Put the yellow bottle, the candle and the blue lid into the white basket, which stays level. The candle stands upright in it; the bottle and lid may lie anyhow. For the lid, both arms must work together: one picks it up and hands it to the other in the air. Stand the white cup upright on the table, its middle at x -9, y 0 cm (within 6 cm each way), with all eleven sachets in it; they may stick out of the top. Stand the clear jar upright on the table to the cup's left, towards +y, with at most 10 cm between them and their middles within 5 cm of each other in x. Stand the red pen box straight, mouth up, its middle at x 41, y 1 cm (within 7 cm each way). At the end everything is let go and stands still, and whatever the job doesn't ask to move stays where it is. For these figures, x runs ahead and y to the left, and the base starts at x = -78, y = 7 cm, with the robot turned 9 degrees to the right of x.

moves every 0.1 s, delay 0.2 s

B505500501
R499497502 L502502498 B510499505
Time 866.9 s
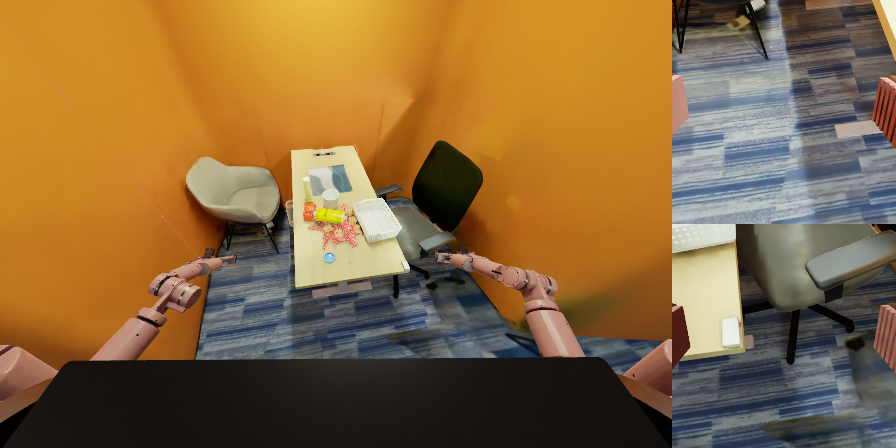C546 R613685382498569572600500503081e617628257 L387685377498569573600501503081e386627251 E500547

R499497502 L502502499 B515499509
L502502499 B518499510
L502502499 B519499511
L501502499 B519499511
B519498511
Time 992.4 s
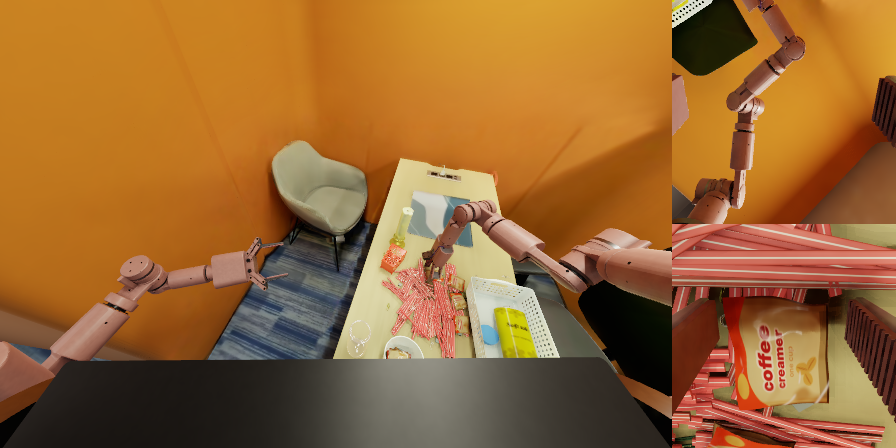C546 R594696364500600500514500599060e623598308 L468627338597500522482443580081e369621258 E500547

R500505500
R500503500
R500503499499500500495
R500502499499500500495
R500502499500500500506
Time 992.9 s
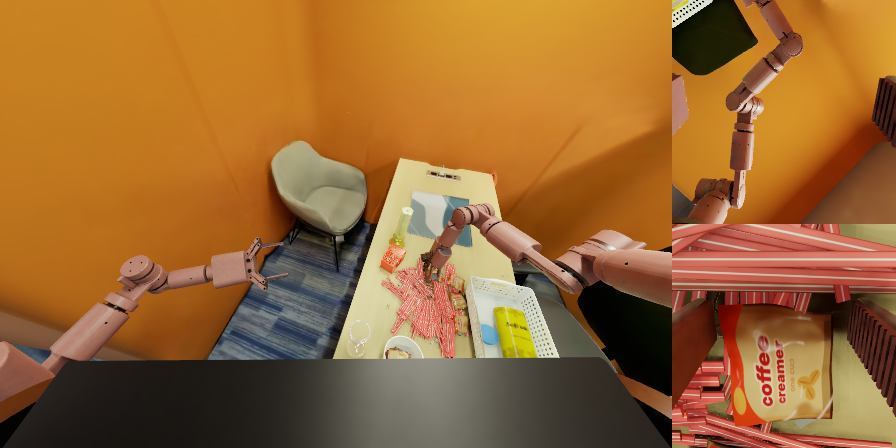C546 R594698365500600500514500599062e621598308 L468627338597500522482443580081e369621258 E500547

R500502499
R500502499
R501502499
R500502499
R500502499
R501502499
R501502499
R500502499
R500502499
R500501500
R500500500
R500500499500501500490
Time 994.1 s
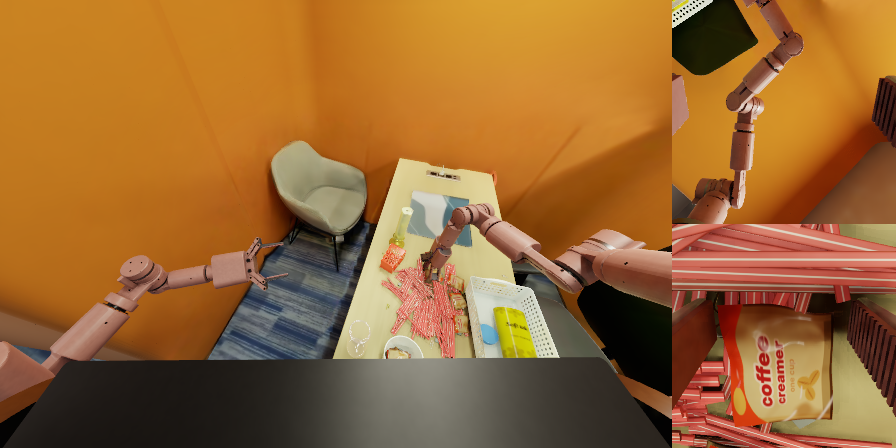C546 R594698365500600500513500599062e621598308 L468627338597500522482443580081e369621258 E500547

R500500499
R501501499500500500485
R501501499500500499489
R501499499500500499492
R501499499500500500493
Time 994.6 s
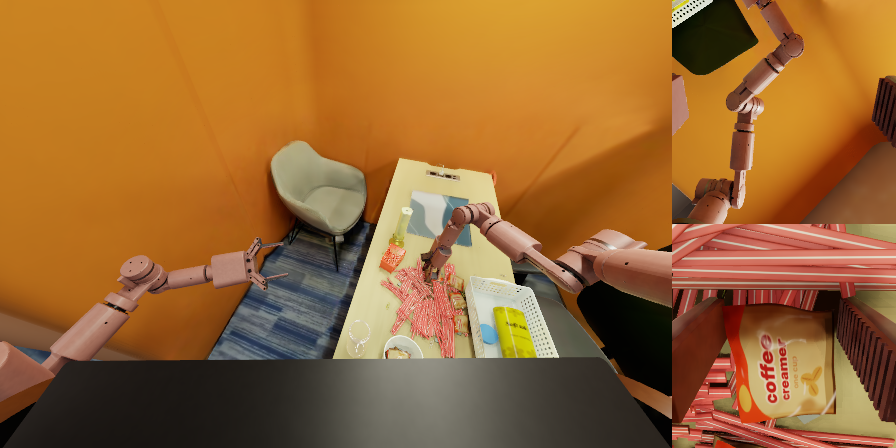C546 R593697364500600500514500599052e622598308 L468627338597500522482443580081e369621258 E500547

R501499499500500500494
R501499500500500500494
R500497500500500500504
R500495500
R500492502
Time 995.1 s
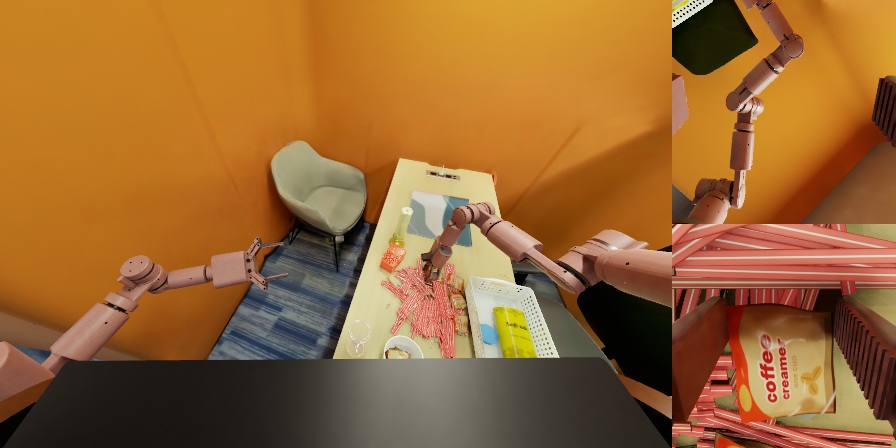C546 R594696364500600500514500599051e622598308 L468627338597500522482443580081e369621258 E500547

R500490503
R501483505
R501477507
R501482507
R501488505
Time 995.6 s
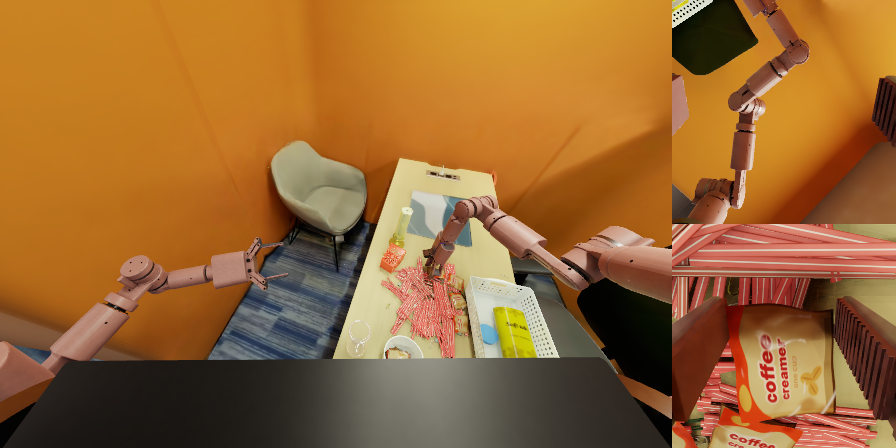C546 R594690365500600499514501599050e624596309 L468627338597500522482443580081e369621258 E500547

R500494502
hold
hold
hold
R500494499500500500507
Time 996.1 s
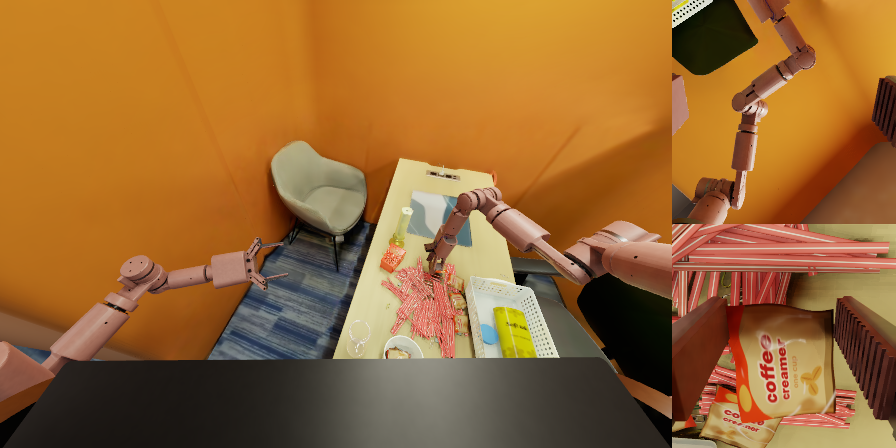C546 R594685367500600500514500599050e625594311 L468627338597500522482443580081e369621258 E500547

R500487500
R498473496
R494460492500500502500
R486462480501500505500
R479467468502501506500
R474483457502501507500
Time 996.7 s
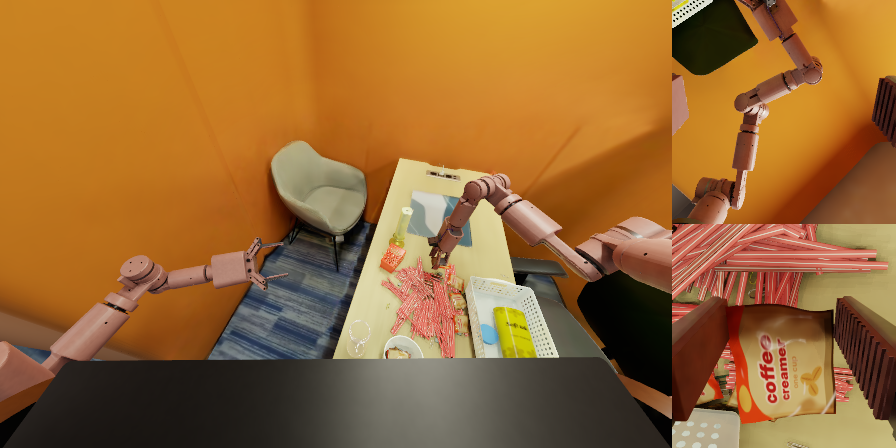C546 R591671363497600500514501599050e629592310 L468627338597500522482443580081e369621258 E500547

R469495452502501509500
R468500448501500509500
R468501448501501509500
R467502448502501509500
R467502448502500509500
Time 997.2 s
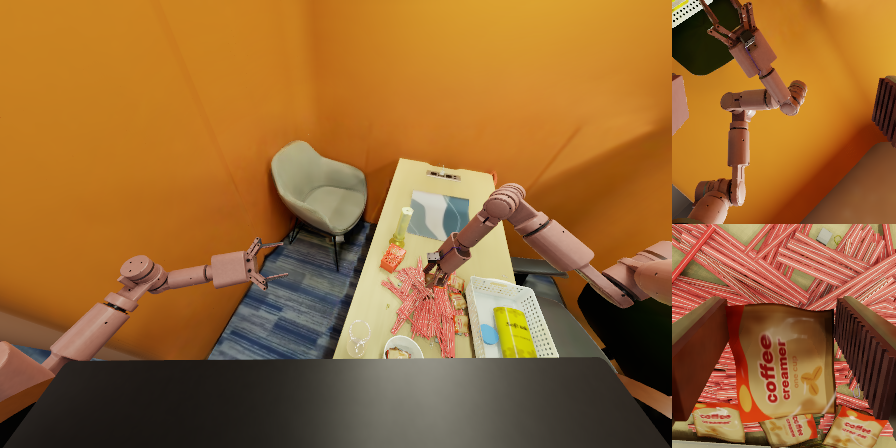C546 R575664338481598503517500598050e640599299 L468627338597500522482443580081e369621258 E500547

R467502447501501510500
R467501447501501510500
R466501447502501509500e496522463
R466501447502501509500e493522459
R468503451501501509500
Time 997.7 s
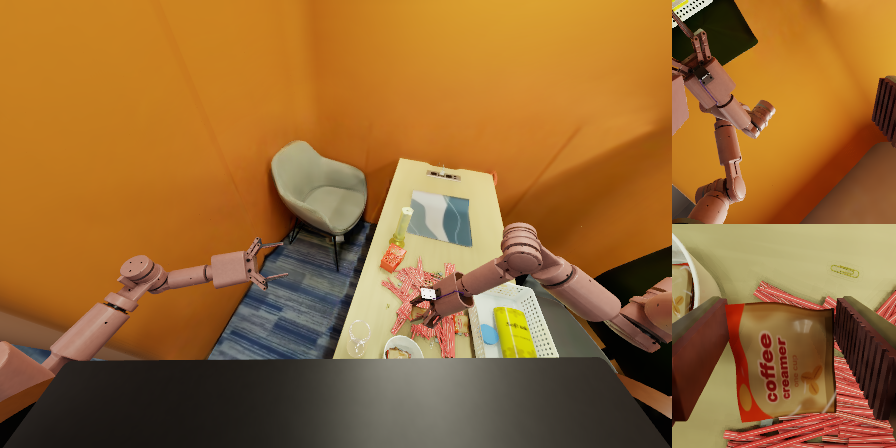C546 R556664310464593507520500598050e643608282 L468627338597500522482443580081e369621258 E500547

R471506455500501508500
R481518469500500505500
R490528482500500503500
R496525490
R500518496
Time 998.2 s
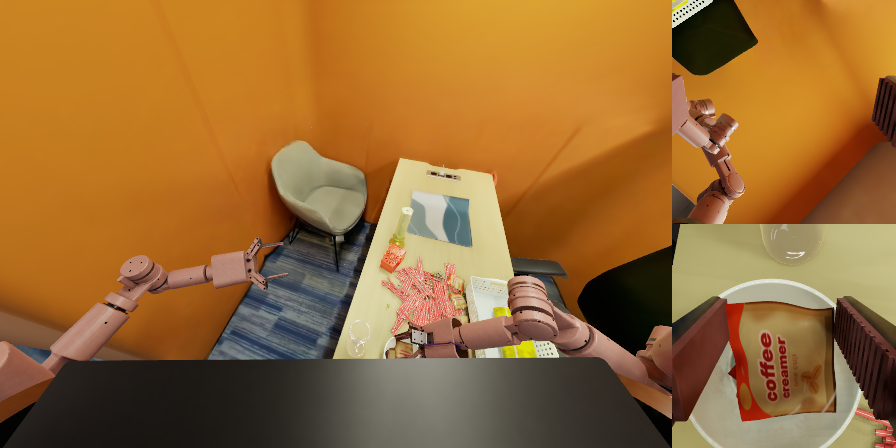C546 R542670289452587510522500598050e641616261 L468627338597500522482443580081e369621258 E500547

R500508499500500500514
R501502499500500500510
R500501500500500500506
hold
hold
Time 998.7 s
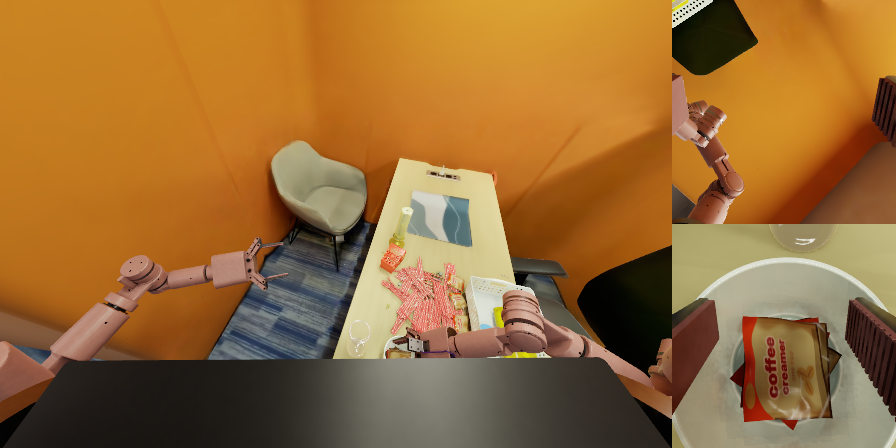C546 R542676288451587510522501597060e642616256 L468627338597500522482443580081e369621257 E500547

hold
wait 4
R501494500
R501488500
R506479504499501499500
R511471508499501498500
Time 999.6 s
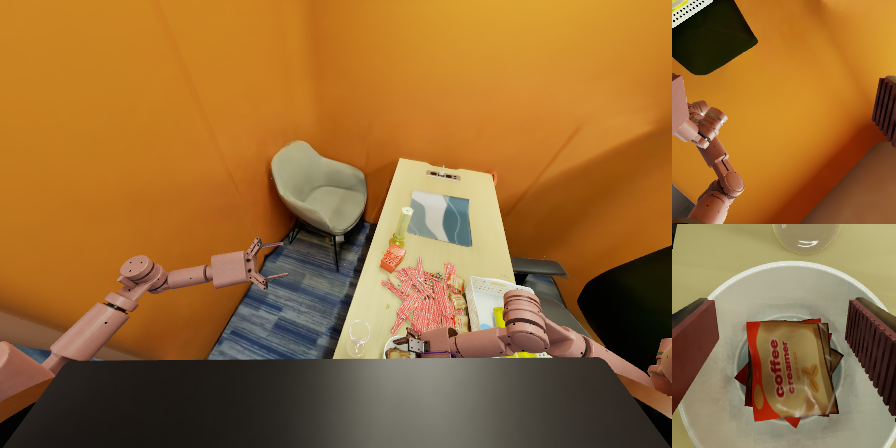C546 R542674287451587510522501598060e642615257 L468627338597500522482443580081e369621258 E500547

R523479520499502496500
R535489528498504494500
R543495533498505492500
R548499536498506491500
R549500537497506491500e524472526
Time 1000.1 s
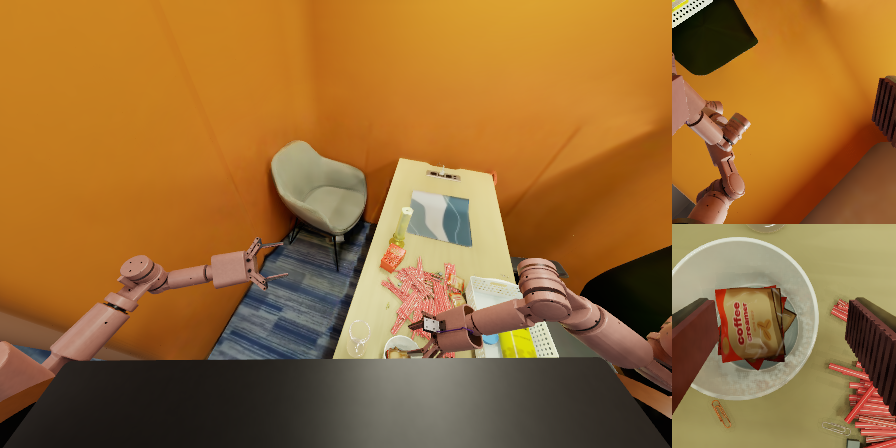C546 R554664296458591509527503596060e646611270 L468627338597500522482443580081e369621258 E500547

R549499536497506491500e521472524
R549499536497506491500
R548499536497506491500
R548499536497506491500
R548499535496506491500
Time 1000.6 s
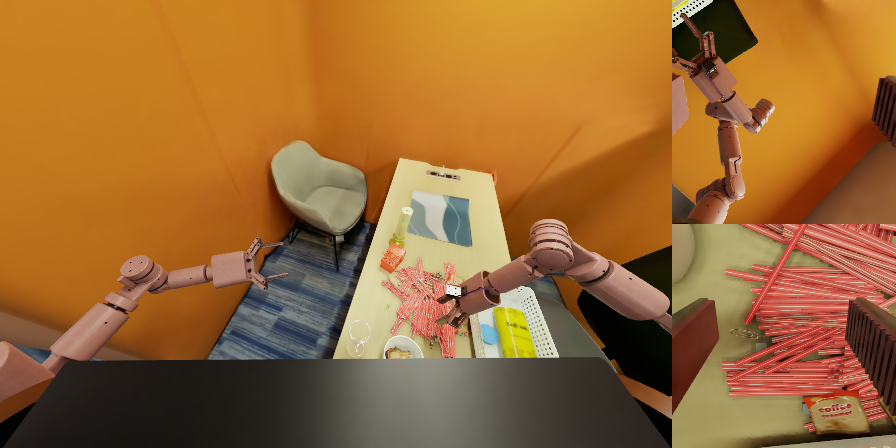C546 R580664315475597506538504592060e657598282 L468627338597500522482443580081e369621258 E500547

R548499535496506491505
R547498535497506492505
R540498530498506493500
R534499526498505494500
R522499517498503496500
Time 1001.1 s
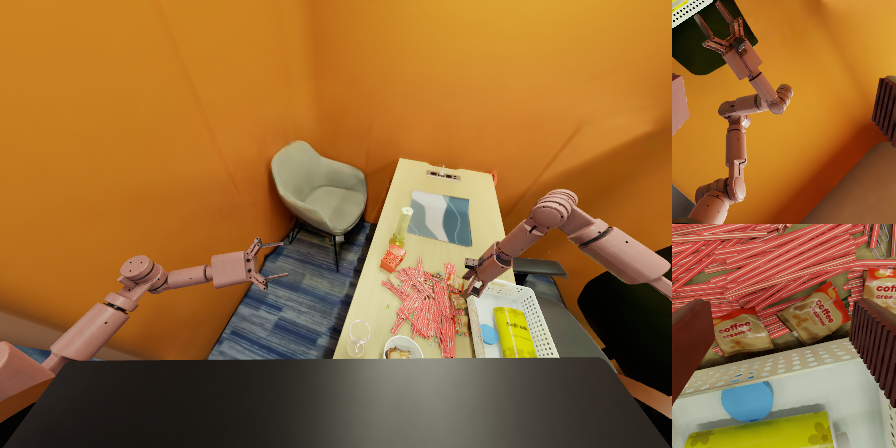C546 R607664334492600502548502588064e659589289 L468627338597500522482443580081e369621258 E500547

R512499510499502497500
R506500505
hold
hold
hold
